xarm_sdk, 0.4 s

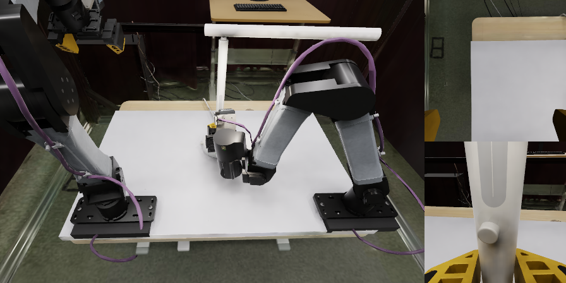R 238 40 94, 99 12 -6, 12 -99 0, 21. L 276 350 315, 47 -1 -88, -1 -100 1, 93. Camera -275 87 541, 70 -4 -71, -3 -100 2
right.set_servo_cartesian([237.9, 39.9, 93.9, 176.2, -86.5, 10.6])
right.set_gripper_position(196)
left.set_servo_cartesian([275.9, 350.2, 314.9, 179.5, -28.0, -0.4])
left.set_gripper_position(850)

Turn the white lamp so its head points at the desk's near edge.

right.set_servo_cartesian([241.2, 36.0, 93.1, 180.1, -86.4, 6.0])
right.set_gripper_position(463)
left.set_servo_cartesian([260.1, 303.7, 295.1, 180.1, -32.7, -1.8])
left.set_gripper_position(805)
